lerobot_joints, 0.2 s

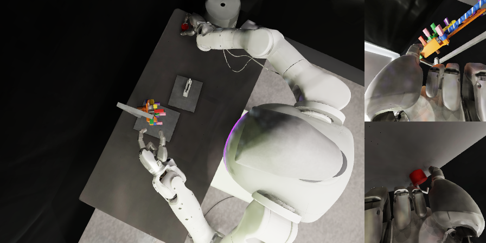R joints 77 -34 -41 38 -14 -35 -19, 613 -472 14, 54 6 -84, -10 100 0, 65, tips -61 -48 203, -59 -124 203, -29 -70 100, -9 -76 95, 8 -85 85. L joints 10 -53 69 115 -70 -11 -5, 466 129 289, 32 -93 -20, 94 33 -3, 49, tips -51 68 197, -49 126 197, -23 78 97, -4 79 90, 17 85 83. Camera 347 107 1089, 4 -9 -100, -90 -44 0
{"right_j1.pos": 77.3, "right_j2.pos": -34.2, "right_j3.pos": -41.4, "right_j4.pos": 38.0, "right_j5.pos": -13.9, "right_j6.pos": -34.5, "right_j7.pos": -18.8, "right_grip.pos": 70, "right_thumb_x.pos": -61.4, "right_thumb_y.pos": -48.3, "right_thumb_z.pos": 202.6, "right_index_x.pos": -59.4, "right_index_y.pos": -124.2, "right_index_z.pos": 202.8, "right_middle_x.pos": -29.2, "right_middle_y.pos": -70.3, "right_middle_z.pos": 100.1, "right_ring_x.pos": -9.1, "right_ring_y.pos": -75.6, "right_ring_z.pos": 95.2, "right_little_x.pos": 8.5, "right_little_y.pos": -85.0, "right_little_z.pos": 84.8, "left_j1.pos": 10.5, "left_j2.pos": -53.0, "left_j3.pos": 69.2, "left_j4.pos": 115.1, "left_j5.pos": -70.3, "left_j6.pos": -10.9, "left_j7.pos": -4.5, "left_grip.pos": 50, "left_thumb_x.pos": -51.1, "left_thumb_y.pos": 67.9, "left_thumb_z.pos": 196.8, "left_index_x.pos": -48.7, "left_index_y.pos": 126.2, "left_index_z.pos": 196.7, "left_middle_x.pos": -23.4, "left_middle_y.pos": 77.7, "left_middle_z.pos": 97.2, "left_ring_x.pos": -3.7, "left_ring_y.pos": 78.7, "left_ring_z.pos": 90.5, "left_little_x.pos": 16.5, "left_little_y.pos": 85.3, "left_little_z.pos": 83.2}

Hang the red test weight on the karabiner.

{"right_j1.pos": 77.3, "right_j2.pos": -34.2, "right_j3.pos": -41.4, "right_j4.pos": 38.0, "right_j5.pos": -13.9, "right_j6.pos": -34.5, "right_j7.pos": -18.8, "right_grip.pos": 68, "right_thumb_x.pos": -61.4, "right_thumb_y.pos": -48.5, "right_thumb_z.pos": 202.6, "right_index_x.pos": -59.2, "right_index_y.pos": -123.8, "right_index_z.pos": 202.8, "right_middle_x.pos": -29.2, "right_middle_y.pos": -70.3, "right_middle_z.pos": 100.1, "right_ring_x.pos": -9.1, "right_ring_y.pos": -75.6, "right_ring_z.pos": 95.2, "right_little_x.pos": 8.4, "right_little_y.pos": -85.1, "right_little_z.pos": 84.8, "left_j1.pos": 10.5, "left_j2.pos": -53.0, "left_j3.pos": 69.2, "left_j4.pos": 115.1, "left_j5.pos": -70.3, "left_j6.pos": -10.9, "left_j7.pos": -4.5, "left_grip.pos": 52, "left_thumb_x.pos": -51.1, "left_thumb_y.pos": 68.2, "left_thumb_z.pos": 196.8, "left_index_x.pos": -48.5, "left_index_y.pos": 125.7, "left_index_z.pos": 196.6, "left_middle_x.pos": -23.5, "left_middle_y.pos": 77.7, "left_middle_z.pos": 97.1, "left_ring_x.pos": -3.7, "left_ring_y.pos": 78.7, "left_ring_z.pos": 90.5, "left_little_x.pos": 16.5, "left_little_y.pos": 85.3, "left_little_z.pos": 83.2}
